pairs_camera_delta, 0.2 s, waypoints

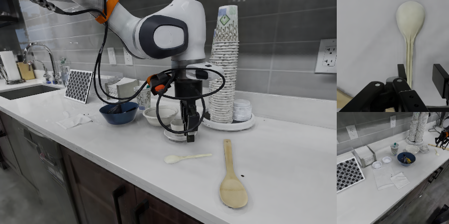R 60 67 565, 5 94 34, -12 -33 94, 36. Camera 339, -5 -94 -35

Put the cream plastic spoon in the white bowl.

position x=+2 y=+1 z=+1 rotation rx=+0.4 ry=-0.2 rz=-0.4 grip=+1
